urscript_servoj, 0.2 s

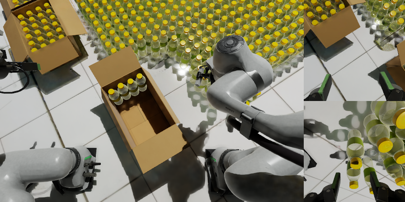R joints 27 -30 -9 -158 -21 115 -41, 309 -346 220, -9 -31 -95, 96 -27 0, 60. L joints 5 -63 7 -161 2 127 10, 349 446 403, 48 1 -88, 1 -100 0, 91. Camera 59 -45 929, 28 4 -96, 1 -100 -4
servoj([0.4723, -0.5216, -0.1508, -2.7529, -0.3716, 2.0114, -0.7200]) # right
rq_move(87) # right
servoj([0.0812, -1.0988, 0.1187, -2.8058, 0.0436, 2.2115, 0.1717]) # left
rq_move(0) # left

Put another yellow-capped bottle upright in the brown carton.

servoj([0.4603, -0.5470, -0.1760, -2.7899, -0.4072, 2.0502, -0.7737]) # right
rq_move(86) # right
